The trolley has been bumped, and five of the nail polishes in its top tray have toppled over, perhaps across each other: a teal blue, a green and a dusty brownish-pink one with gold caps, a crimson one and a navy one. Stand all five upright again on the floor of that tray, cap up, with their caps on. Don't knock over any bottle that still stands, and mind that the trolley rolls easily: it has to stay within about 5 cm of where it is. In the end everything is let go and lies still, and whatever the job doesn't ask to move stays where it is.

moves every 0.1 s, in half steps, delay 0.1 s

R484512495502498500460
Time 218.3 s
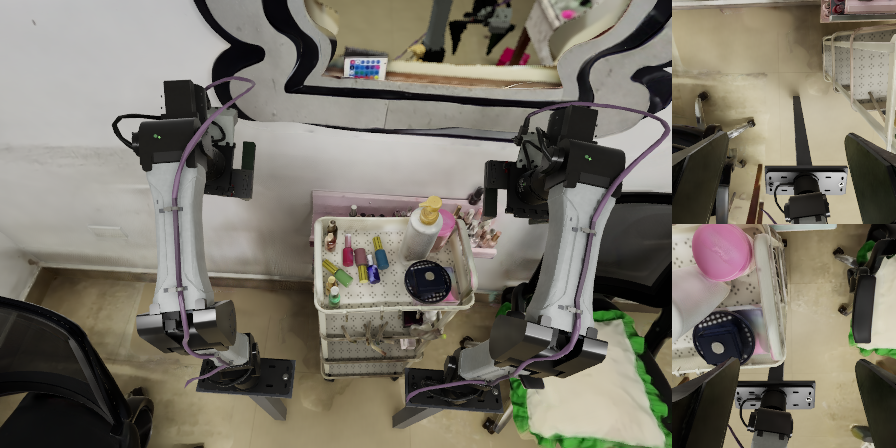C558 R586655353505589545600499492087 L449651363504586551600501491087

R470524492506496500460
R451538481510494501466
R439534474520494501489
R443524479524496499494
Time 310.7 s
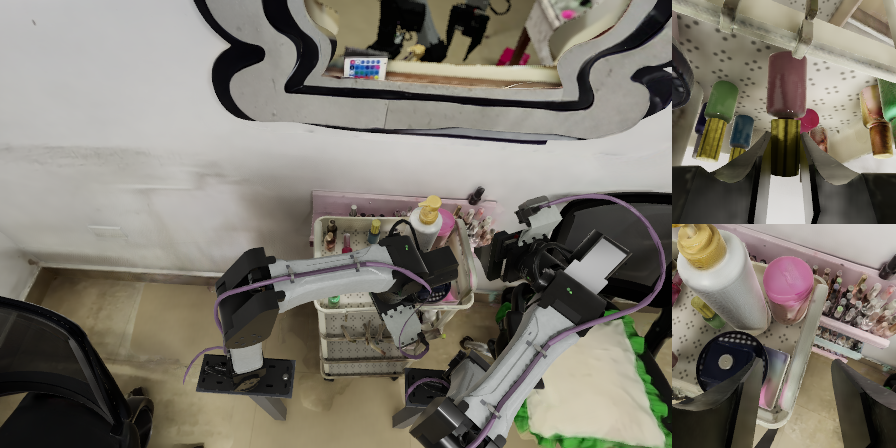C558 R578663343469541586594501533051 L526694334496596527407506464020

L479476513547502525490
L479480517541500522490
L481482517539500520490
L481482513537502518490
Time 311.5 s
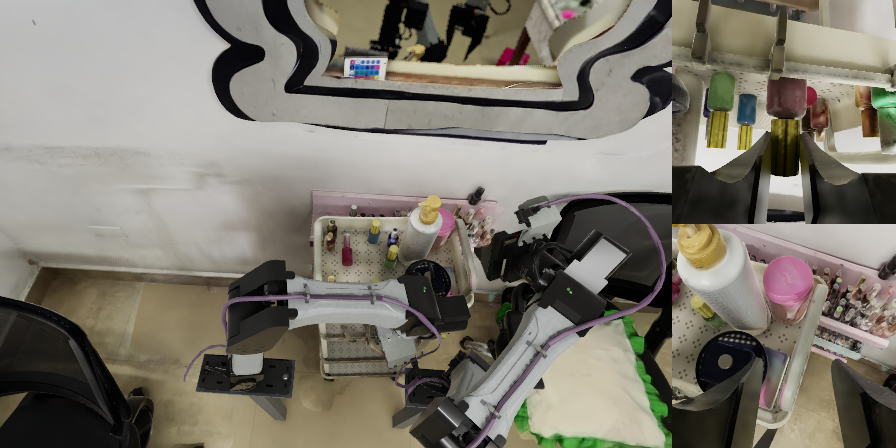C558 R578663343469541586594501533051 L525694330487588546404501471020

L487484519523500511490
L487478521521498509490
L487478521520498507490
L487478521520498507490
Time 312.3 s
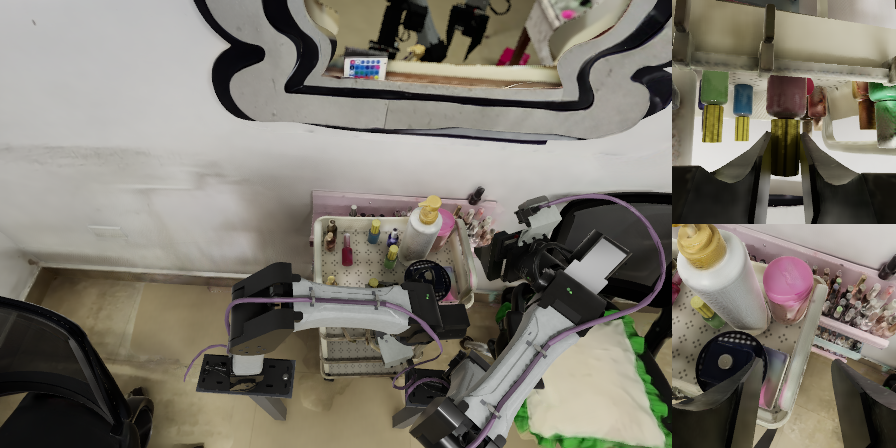C558 R578663343469541586594501533051 L523693331483583553404499471020

L500492506506500500490
L500496502
hold
hold
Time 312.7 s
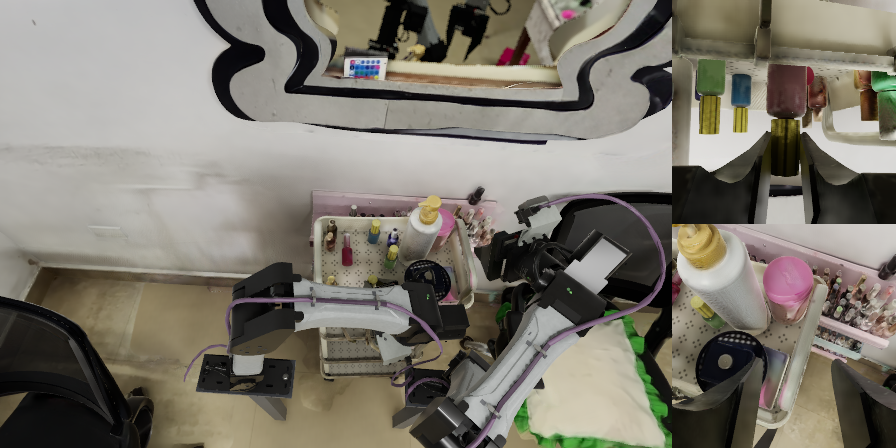C558 R578663343469541586594501533051 L523692332482581555404499471020

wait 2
L502512498
L502520498
L502524498
L506526498
L512526499
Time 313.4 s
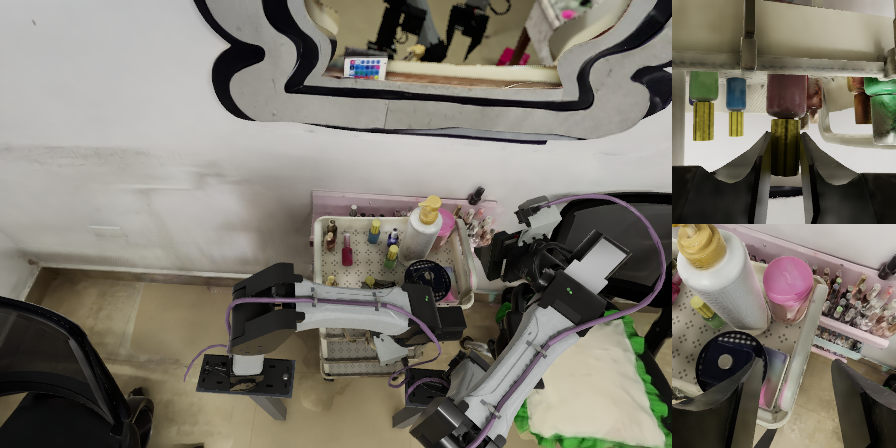C558 R578663343469541586594501533051 L521694332480581555405496471020

L516528499500500492490
L518524499500500492490
L518524499500500492490
L516522501501500490490
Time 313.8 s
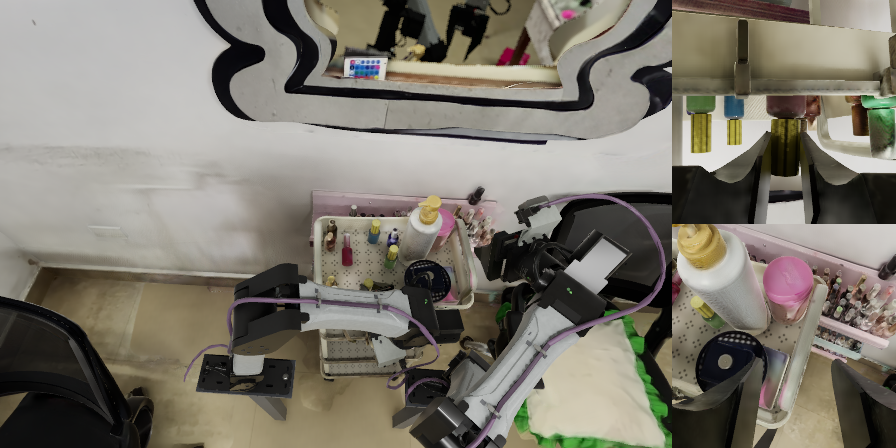C558 R578663343469541586594501533051 L521697332479581555405496471020

L516518501500500492490
L516514501500500492490
L518510501501500490490
L516508501501500490490
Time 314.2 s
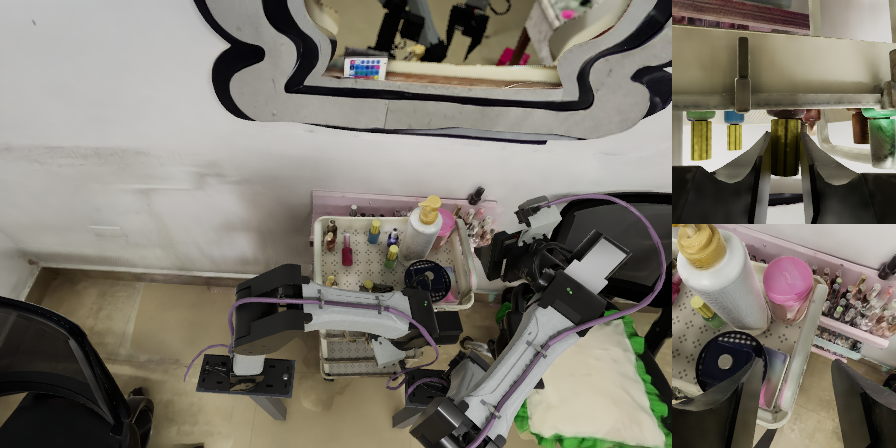C558 R578663343469541586594501533051 L521698332479581555405496471020

L516508501501500490490
L516508501500500492490
L514508499500500492490
L510508499498500494490
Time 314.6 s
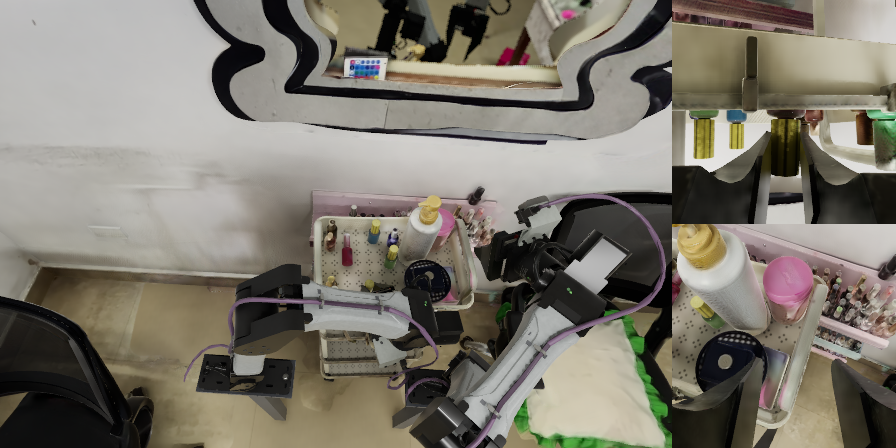C558 R578663343469541586594501533051 L522698333481580556404498471020

L506508496
L504508496
L504508496
L502508496
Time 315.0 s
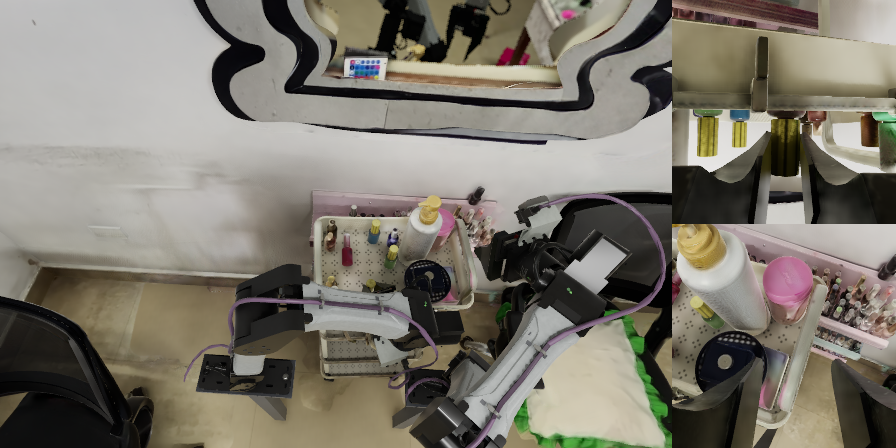C558 R578663343469540586594501533051 L523698333482580557404499471020

L502506496
L502506496
L502506496496500498540
L502506496498500498540
L500500498500500500539
L496494502502500504513
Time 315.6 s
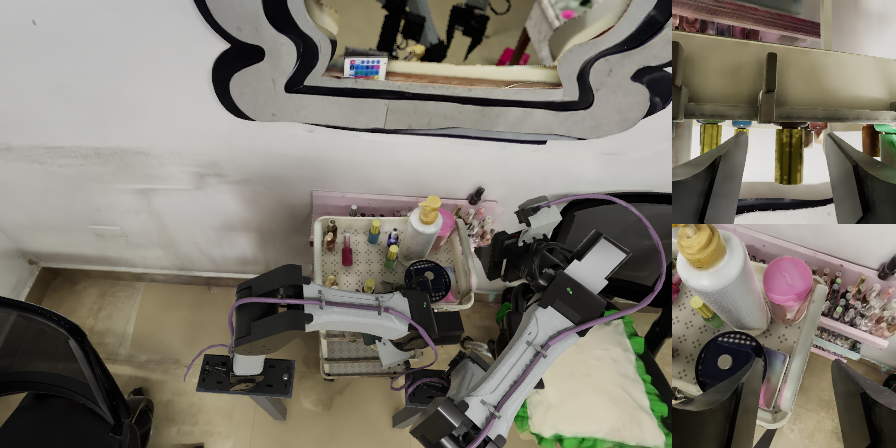C558 R578663343469540586594501533051 L524700332484582555404502470063

L494494502502500506507
L494492502
L494492502
L494490502
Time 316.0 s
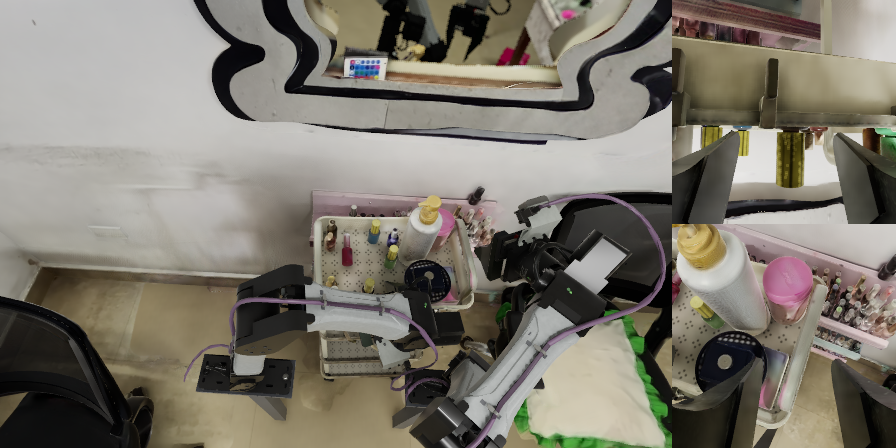C558 R578663343469540586594501533051 L524701332484582555404501470070

L494478502
L494466502502500500500
L488448507502496492500
L477436511503494486500
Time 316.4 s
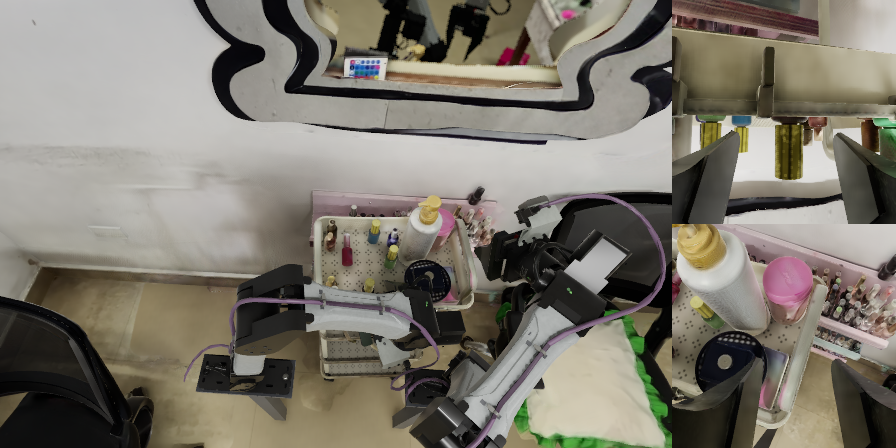C558 R578663343469540586594501533051 L523699332482582555404499470070

L459422520503488476500
L446412525506484466500
R484508503496502502487 L428420532504476462500
R467516508490504501487 L414438529504474464500
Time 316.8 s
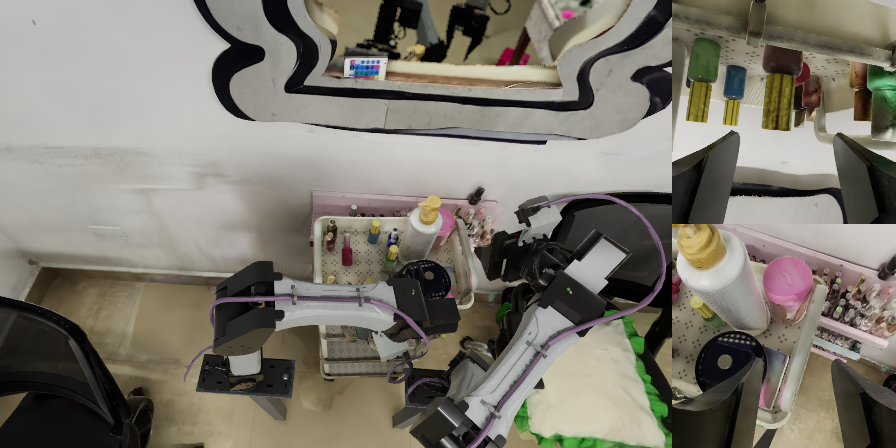C558 R578663344469540586594501534047 L518687335491583556407514465070

R469522508486508501491 L427464522501478476500
R464538506480514501500 L431476516499478478500
R459550510474520498500 L433482514497476478500
R451556511470520498500 L427486514497474478500
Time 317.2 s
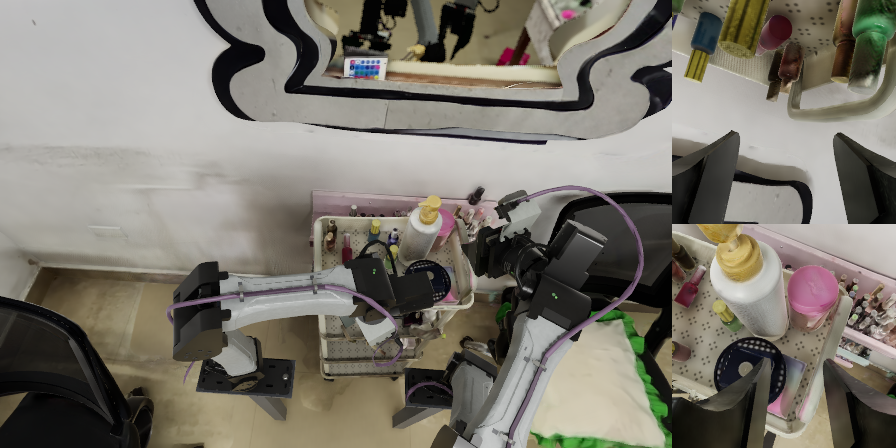C558 R566664344463544582591501541039 L507682338493583556414524454070

R457554509472524496500 L425486512497474476500
R465554510474530492500 L425492508497474476500
R461554508477530491500 L425498508497474478500
R481544511483530491500 L444500505497480482500
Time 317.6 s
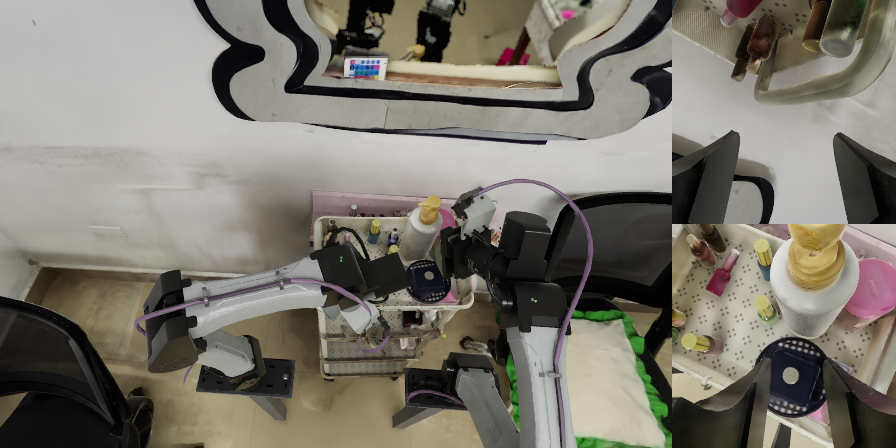C558 R551669343460554574589503545039 L496680341494584555424532443070

R483544513485534491500 L446502505499482482500
R475546511485534491500 L442506505499480480500
R452550503483526489500 L431508508499478476500
R471542508487528491500 L451504507501482476500
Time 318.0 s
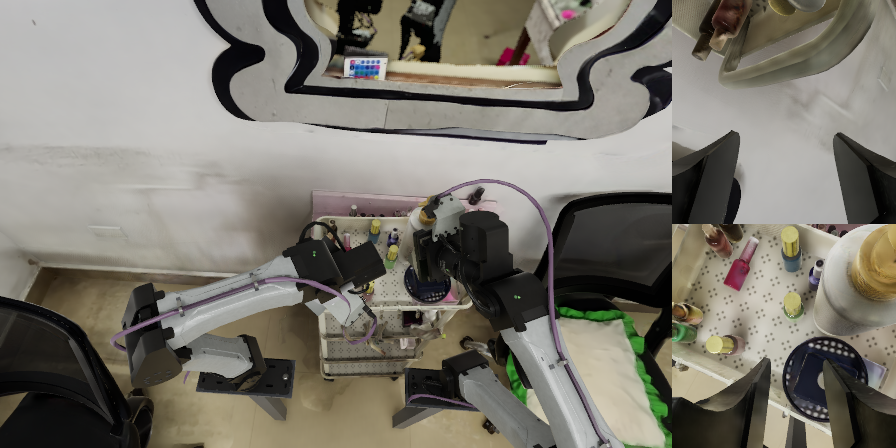C558 R541673341462561569589505545039 L485681342492585553433535434070

R477542513487532491500 L459504510502486474500
R471538514486534493500 L463506512502486474500
R449540509484530493500 L453508515502484472500
R463524512490528495500 L471502514506490474500
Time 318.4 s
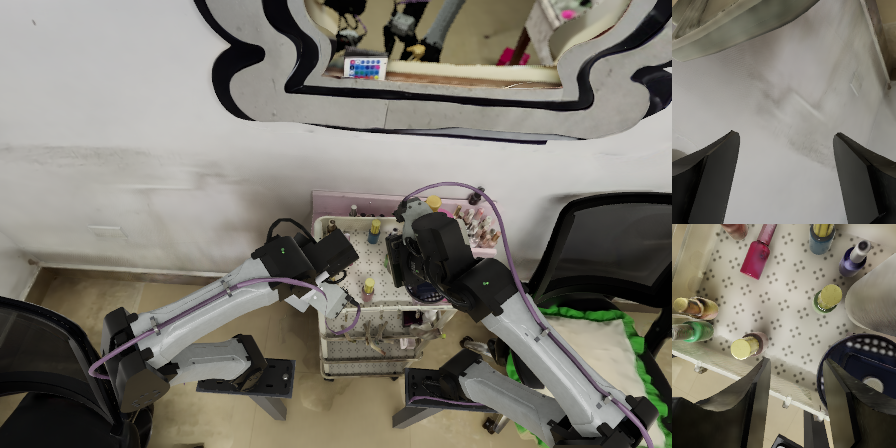C558 R532681339468571563591506540039 L475682342491586550445538425070

R468524528486536499500 L475498519508494472500
R470530540480542501500 L471496522508494472500
R476524539482536501500 L477496523508494474500
R475534547482536501500 L489492521509500479500
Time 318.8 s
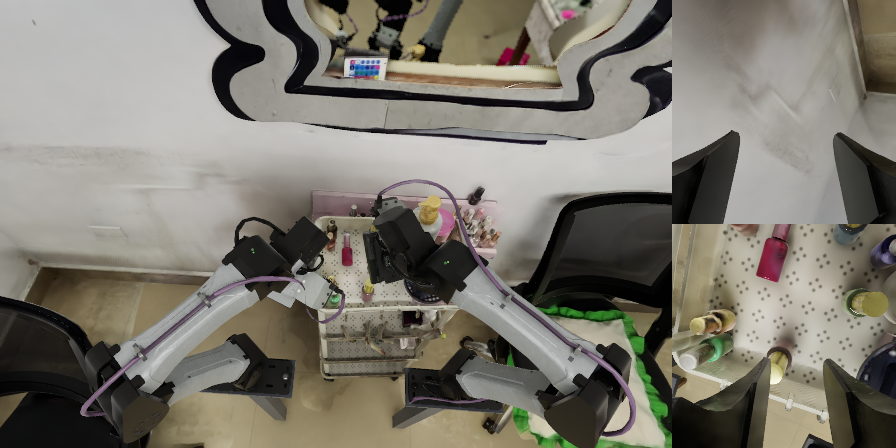C558 R524687343476579556595509528039 L465682343493587549457542420070

R479536555484536503500 L501492522509506483500
R476534563484536503500 L501492522509506483500
R478534561488532501500 L505490520511506485500
R481526551494528502500 L515488519513508487500
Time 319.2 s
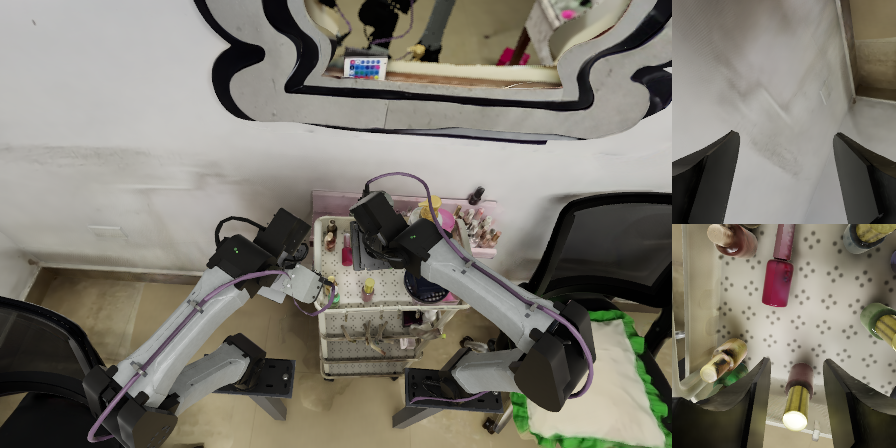C558 R519693350482585550598511515039 L462682344495588547459542419070

R481520543498524502500 L519490517513508489500
R486516537500522500500 L517490517513506489500
R490516533502520500500 L517490517513504489500
R496514526502516498500 L515490519515504489500
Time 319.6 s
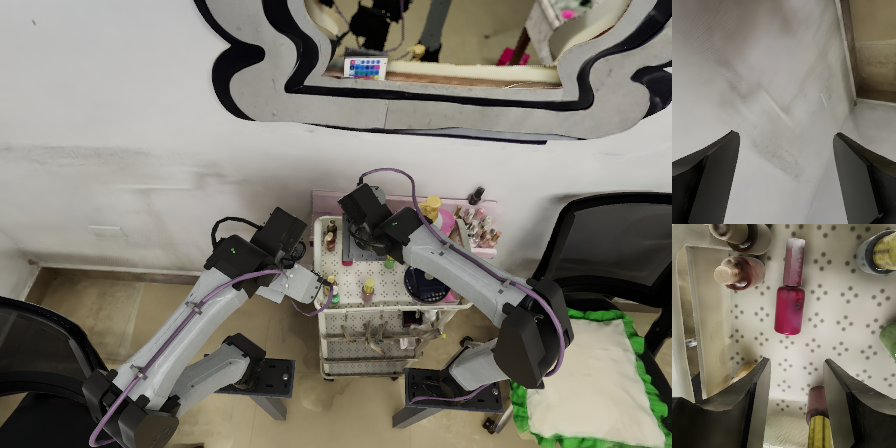C558 R514695354483586549599514509039 L463682344497588548458542419070

R501514522502516496500 L515490517513504489500
R501514522504514494500 L511492515510502493500
R499516522504514494500 L507492510506502494500
R499516522504514492500 L504496506
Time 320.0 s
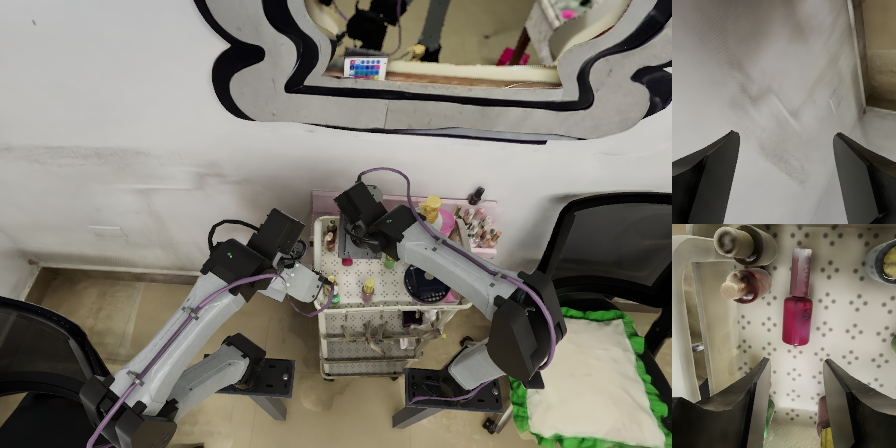C558 R513697355483586549599516506039 L465681346501585552458548423070

R499516522504514492500
R503512520506512492500
R507510516506512492500
R511508515506510492500
